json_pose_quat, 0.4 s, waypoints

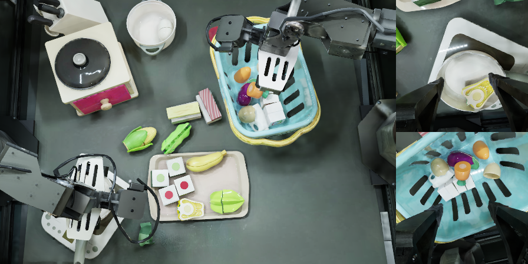R 125 -149 170, 1 3 -100, 96 -30 0, 58. L -95 210 88, 8 -3 -100, -98 16 -8, 59. Camera -166 3 891, 23 0 -97, -4 -100 -1
{"right": {"position": [0.125, -0.149, 0.170], "rotation": [0.009, -0.805, -0.593, -0.015], "gripper": 0.058}, "left": {"position": [-0.095, 0.210, 0.088], "rotation": [0.022, -0.649, 0.760, -0.035], "gripper": 0.059}}

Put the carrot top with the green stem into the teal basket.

{"right": {"position": [0.126, -0.146, 0.180], "rotation": [0.020, -0.805, -0.593, -0.029], "gripper": 0.059}}
